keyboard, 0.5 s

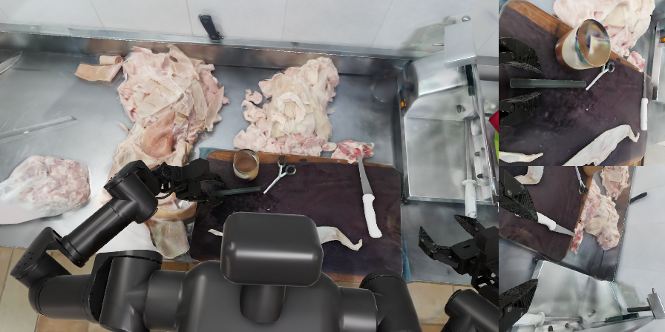R 492 1052 258, -24 57 79, 95 -2 31, 95. L -69 1198 374, 67 74 8, 12 0 -99, 34. Camera 1250, 1 93 36, 100 -1 0

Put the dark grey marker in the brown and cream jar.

L> f7 x1
